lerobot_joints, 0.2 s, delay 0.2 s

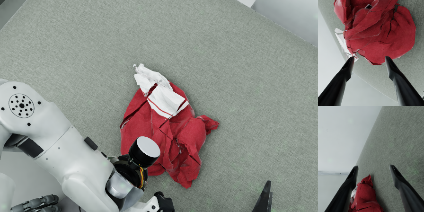R joints 3 -8 10 -6 72 -9 1, 289 -141 89, 95 13 -28, -20 -43 -88, 41. L joints -75 33 -114 -28 -16 15 79, 228 84 99, 62 1 -78, -77 18 -61, 40. Camera 159 12 812, 22 13 -97, 51 -86 0
{"right_j1.pos": 3.1, "right_j2.pos": -8.3, "right_j3.pos": 10.4, "right_j4.pos": -5.5, "right_j5.pos": 72.3, "right_j6.pos": -8.5, "right_j7.pos": 0.8, "right_grip.pos": 100, "left_j1.pos": -74.8, "left_j2.pos": 33.5, "left_j3.pos": -114.4, "left_j4.pos": -28.5, "left_j5.pos": -16.0, "left_j6.pos": 15.1, "left_j7.pos": 79.3, "left_grip.pos": 98}

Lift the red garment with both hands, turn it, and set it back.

{"right_j1.pos": 5.6, "right_j2.pos": -12.3, "right_j3.pos": 25.5, "right_j4.pos": -18.2, "right_j5.pos": 51.8, "right_j6.pos": -27.2, "right_j7.pos": 3.9, "right_grip.pos": 100, "left_j1.pos": -64.0, "left_j2.pos": 49.8, "left_j3.pos": -99.1, "left_j4.pos": -29.4, "left_j5.pos": -31.4, "left_j6.pos": 34.4, "left_j7.pos": 59.4, "left_grip.pos": 100}
